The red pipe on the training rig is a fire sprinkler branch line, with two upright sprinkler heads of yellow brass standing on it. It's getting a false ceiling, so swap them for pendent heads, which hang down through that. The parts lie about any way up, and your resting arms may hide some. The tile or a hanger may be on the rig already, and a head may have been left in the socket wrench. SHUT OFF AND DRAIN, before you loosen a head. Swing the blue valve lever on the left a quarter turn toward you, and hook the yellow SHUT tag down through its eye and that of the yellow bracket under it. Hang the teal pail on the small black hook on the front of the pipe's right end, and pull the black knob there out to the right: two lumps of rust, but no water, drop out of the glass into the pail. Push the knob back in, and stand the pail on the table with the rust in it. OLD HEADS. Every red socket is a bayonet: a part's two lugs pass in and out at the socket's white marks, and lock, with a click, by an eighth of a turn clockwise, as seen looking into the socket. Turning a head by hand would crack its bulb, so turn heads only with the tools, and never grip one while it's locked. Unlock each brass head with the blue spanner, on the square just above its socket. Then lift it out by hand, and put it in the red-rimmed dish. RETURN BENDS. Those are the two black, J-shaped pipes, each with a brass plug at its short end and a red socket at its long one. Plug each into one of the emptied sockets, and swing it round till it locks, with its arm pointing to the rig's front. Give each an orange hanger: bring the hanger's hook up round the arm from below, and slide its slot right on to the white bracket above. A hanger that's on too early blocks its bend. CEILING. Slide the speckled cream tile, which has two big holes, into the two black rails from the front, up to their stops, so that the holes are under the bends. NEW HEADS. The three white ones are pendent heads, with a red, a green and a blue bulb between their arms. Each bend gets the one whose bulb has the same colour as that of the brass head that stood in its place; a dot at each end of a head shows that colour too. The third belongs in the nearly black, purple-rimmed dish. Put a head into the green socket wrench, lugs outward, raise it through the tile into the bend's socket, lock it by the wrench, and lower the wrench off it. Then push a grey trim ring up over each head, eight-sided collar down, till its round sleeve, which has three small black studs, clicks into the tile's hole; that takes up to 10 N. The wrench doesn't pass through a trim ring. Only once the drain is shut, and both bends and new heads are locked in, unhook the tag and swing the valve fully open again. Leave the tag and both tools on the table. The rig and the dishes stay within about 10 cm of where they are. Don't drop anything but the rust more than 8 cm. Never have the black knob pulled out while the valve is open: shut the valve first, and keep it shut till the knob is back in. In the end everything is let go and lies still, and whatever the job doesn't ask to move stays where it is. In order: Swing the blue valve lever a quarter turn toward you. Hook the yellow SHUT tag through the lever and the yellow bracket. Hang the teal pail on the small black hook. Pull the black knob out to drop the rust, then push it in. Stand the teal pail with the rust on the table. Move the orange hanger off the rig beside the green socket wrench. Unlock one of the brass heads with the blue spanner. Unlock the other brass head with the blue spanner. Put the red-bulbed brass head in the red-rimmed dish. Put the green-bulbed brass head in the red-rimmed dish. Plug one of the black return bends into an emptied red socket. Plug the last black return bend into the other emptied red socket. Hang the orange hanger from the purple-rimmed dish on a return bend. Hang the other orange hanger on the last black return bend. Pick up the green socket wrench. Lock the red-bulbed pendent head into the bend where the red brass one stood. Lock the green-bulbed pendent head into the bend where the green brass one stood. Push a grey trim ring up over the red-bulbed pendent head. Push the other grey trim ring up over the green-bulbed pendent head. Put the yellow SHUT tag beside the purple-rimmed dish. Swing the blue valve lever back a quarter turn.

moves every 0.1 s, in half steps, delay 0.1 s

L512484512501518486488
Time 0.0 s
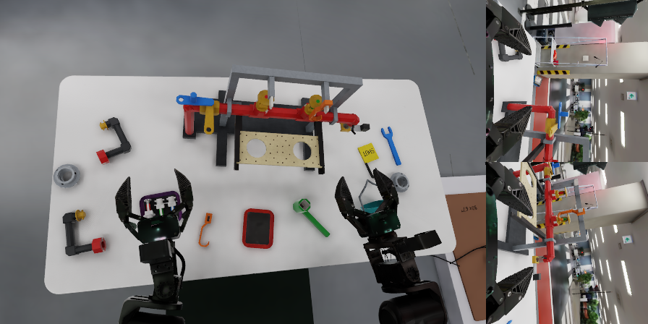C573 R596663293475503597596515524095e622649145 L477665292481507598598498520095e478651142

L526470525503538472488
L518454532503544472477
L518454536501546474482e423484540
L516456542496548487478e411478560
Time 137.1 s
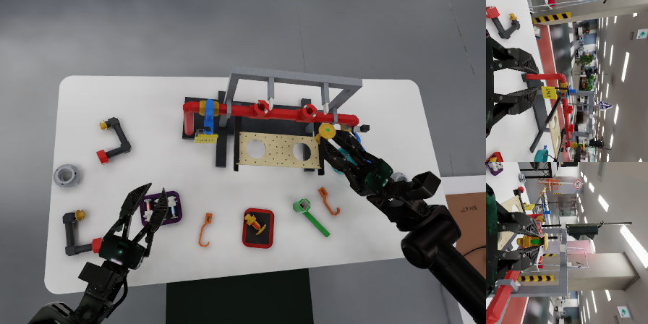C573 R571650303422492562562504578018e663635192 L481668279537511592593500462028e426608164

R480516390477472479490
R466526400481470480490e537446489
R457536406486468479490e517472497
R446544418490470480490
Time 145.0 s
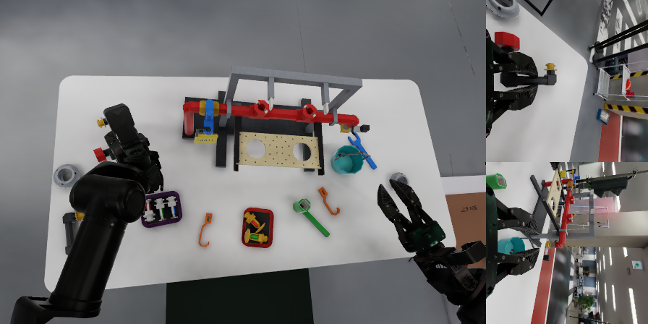C573 R618668283456510589590500544028e682605180 L448704323459570558588512547018e455637205

hold
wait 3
L510488467508506491490
L521474435514514480490
L520474406517516477490
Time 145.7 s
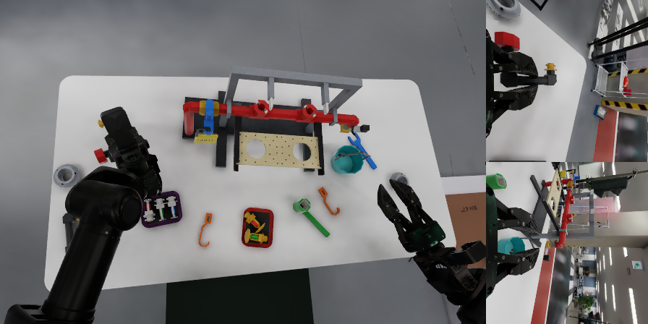C573 R618668283456510589590500544028e682605180 L450701320465570563590505544018e451637199

L523472401519516477490
L530474396519518475490
L532474396519518475490
L542472408519516477490
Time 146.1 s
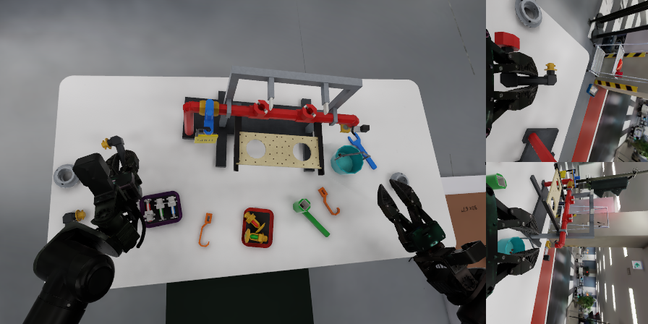C573 R618668283456510589590500544028e682605180 L456693302487563577593481531018e438631174

L556472421516514479490
L574468443518512479490
L587462462522510480490
L599460474522508480490
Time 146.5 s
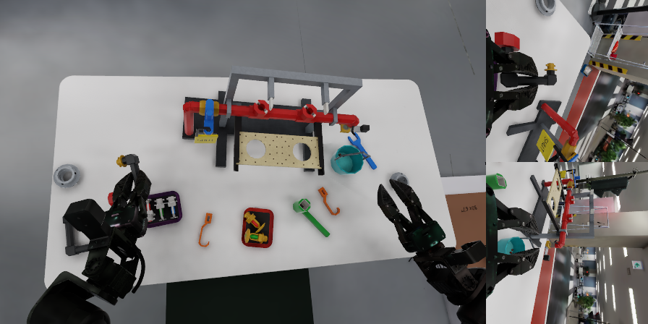C573 R618668283456510589590500544028e682605180 L469684289504551586591463517018e434624158

L604458479522506480490
L607456482523508478490
L609458482521508477490
L607456484522506480490e559552471
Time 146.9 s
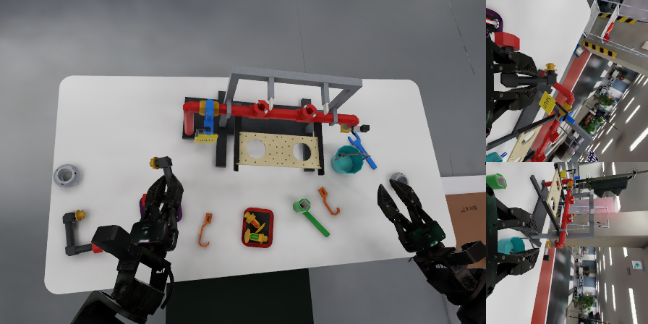C573 R618668283456510589590500544028e682605180 L489674286515534593586449505018e442631151

L609452484525508478490e566552474
L607452486523508478490
L605452486522506480490
L607450486523506478490
